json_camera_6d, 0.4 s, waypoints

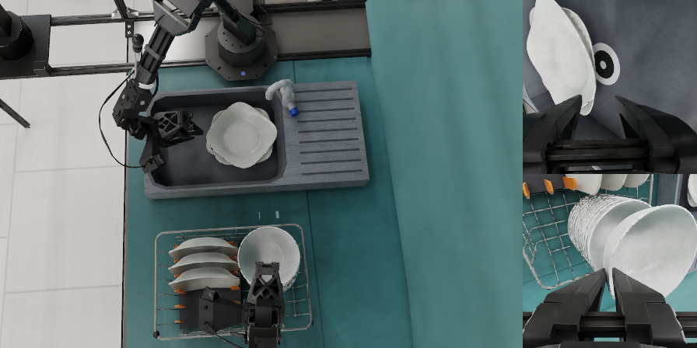R 12 231 1006, 3 -15 99, 3 -99 -15, 3. L -172 -101 1287, 70 15 69, -70 27 66, 33. Camera 1275, 0 -29 -96
{"right": {"position": [0.012, 0.231, 1.006], "rotation": [-0.999, -0.039, 0.025, 0.035, -0.988, -0.153], "gripper": 0.003}, "left": {"position": [-0.172, -0.101, 1.287], "rotation": [0.088, 0.950, -0.300, -0.705, 0.272, 0.655], "gripper": 0.033}}

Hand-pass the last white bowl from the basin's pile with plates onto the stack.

{"right": {"position": [0.014, 0.246, 1.044], "rotation": [-0.998, -0.056, 0.001, 0.055, -0.984, -0.170], "gripper": 0.000}, "left": {"position": [-0.145, -0.097, 1.309], "rotation": [0.088, 0.955, -0.283, -0.637, 0.273, 0.721], "gripper": 0.034}}
